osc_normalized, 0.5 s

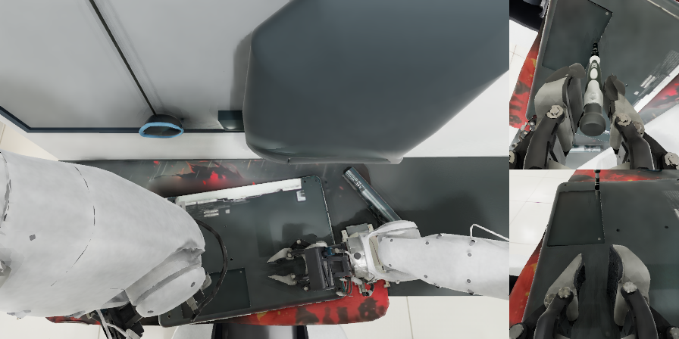R 224 -20 56, -12 98 -18, 99 13 1, 21. L 208 125 152, -5 5 -100, 83 56 -2, 16. Camera 187 9 760, 33 1 -94, 0 -100 -1

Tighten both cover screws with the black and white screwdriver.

[0.056, -0.164, -0.020, 0.003, 0.001, 0.003, 0.65, 0.018, -0.111, 0.000, 0.012, -0.003, 0.420, 1.00]
